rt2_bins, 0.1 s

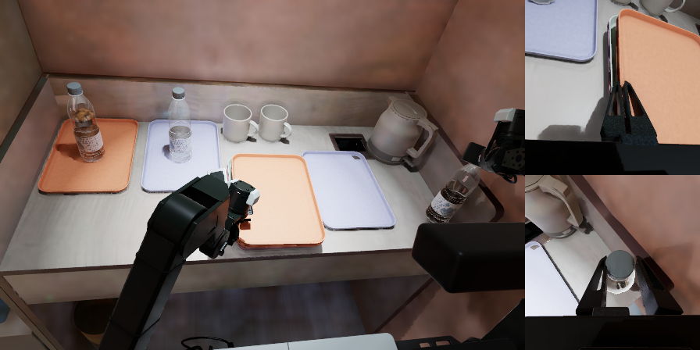R 401 -483 239, 64 -48 -61, -59 -81 2, 30. L 434 105 63, 87 -14 -48, 1 -96 29, 2. Camera -123 189 719, 68 -18 -71, -11 -98 14

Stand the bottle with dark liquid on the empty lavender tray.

0 128 128 128 128 128 128 205 128 128 128 128 128 128 255
